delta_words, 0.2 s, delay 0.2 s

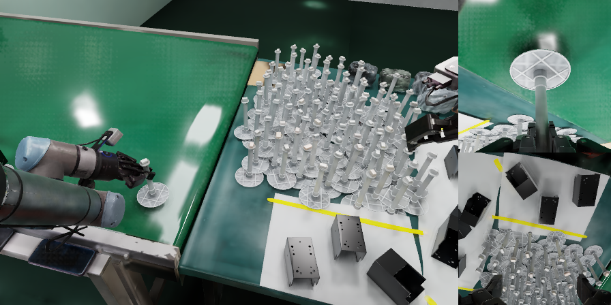R 366 388 421, 1 88 48, -100 -1 4, 87. L -229 673 617, 65 64 41, -53 0 85, 17. Camera 792, 0 69 72, 100 0 0

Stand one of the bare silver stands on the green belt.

L right 1 down 11 tipaway 0 close 17
